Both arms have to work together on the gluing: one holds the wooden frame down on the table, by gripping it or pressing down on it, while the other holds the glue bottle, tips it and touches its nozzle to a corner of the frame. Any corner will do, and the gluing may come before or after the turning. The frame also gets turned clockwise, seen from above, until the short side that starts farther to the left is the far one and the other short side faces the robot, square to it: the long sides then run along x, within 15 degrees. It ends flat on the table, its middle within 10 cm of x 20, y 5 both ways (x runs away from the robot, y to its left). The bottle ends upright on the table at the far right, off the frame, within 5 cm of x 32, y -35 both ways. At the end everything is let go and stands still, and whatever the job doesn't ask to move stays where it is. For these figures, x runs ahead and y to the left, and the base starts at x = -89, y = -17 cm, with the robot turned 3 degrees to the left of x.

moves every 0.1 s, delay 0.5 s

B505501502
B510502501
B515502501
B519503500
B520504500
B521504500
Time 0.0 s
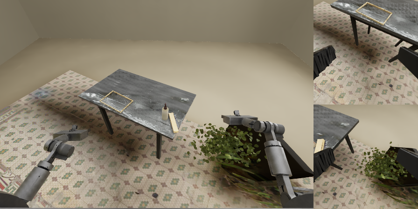C546 R629704417501566575600499500096e633667281 L373718398503567574600495500096e368670261 E500547

B521504501
B521504500
B521504500
B521504500
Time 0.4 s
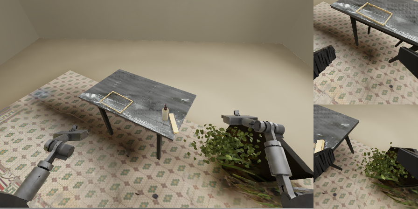C546 R629704417501566575600499500096e633667280 L373718398503567574600495500096e368670260 E500547

B521504500
B521504500
B521504500
B521504500
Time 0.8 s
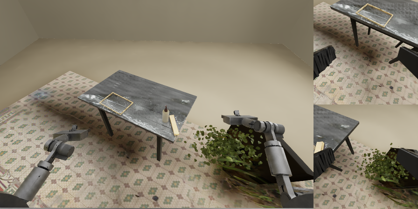C546 R629704417501566575600499500096e633667280 L373718398503567574600495500096e368670260 E500547

B521504500
B521504500
B521504500
B521504500
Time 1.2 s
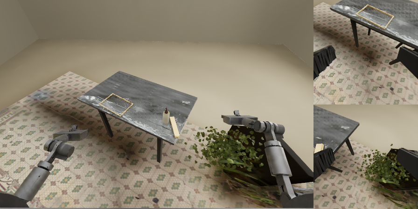C546 R629704417501566575600499500096e633667280 L373718398503567574600495500096e368670260 E500547

B521504500
B521504500
B521504500
B521504500
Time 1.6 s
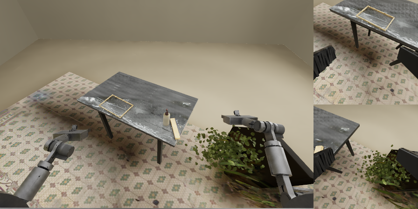C546 R629704417501566575600499500096e633667280 L373718398503567574600495500096e368670260 E500547

B521504500
B521504500
B521504500
B521504500
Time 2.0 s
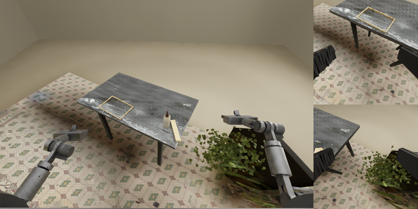C546 R629704417501566575600499500096e633667280 L373718398503567574600495500096e368670260 E500547

B521504500
B521504500
B521504500
B521504500
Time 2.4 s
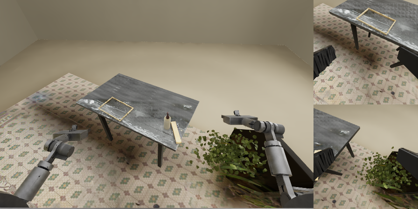C546 R629704417501566575600499500096e633667280 L373718398503567574600495500096e368670260 E500547

B521504500
B521505500
B521505500
B521504500
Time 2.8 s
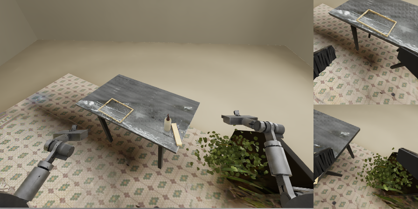C546 R629704417501566575600499500096e633667280 L373718398503567574600495500096e368670260 E500547

B521504500
B521504500
B521504500
B521504500
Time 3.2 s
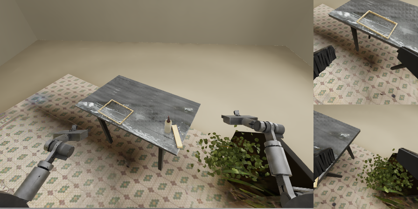C546 R629704417501566575600499500096e633667280 L373718398503567574600495500096e368670260 E500547

B521504500
B521504500
B521504501
B521504500
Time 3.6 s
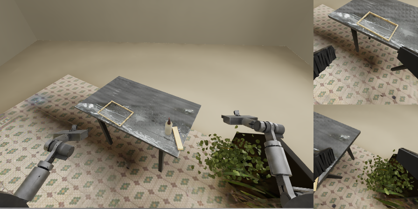C546 R629704417501566575600499500096e633667280 L373718398503567574600495500096e368670260 E500547

B521504500
B521504500
B521504500
B521504500
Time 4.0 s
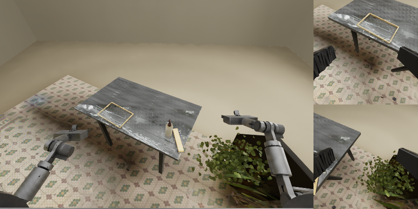C546 R629704417501566575600499500096e633667280 L373718398503567574600495500096e368670260 E500547

B521504500
B522504500
B522504500
B522504500
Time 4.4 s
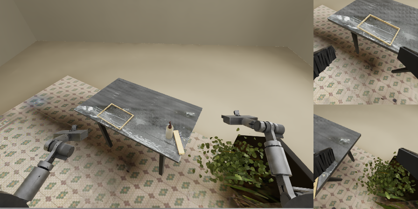C546 R629704417501566575600499500096e633667280 L373718398503567574600495500096e368670260 E500547

B521504500
B521504500
B521504500
B521504500
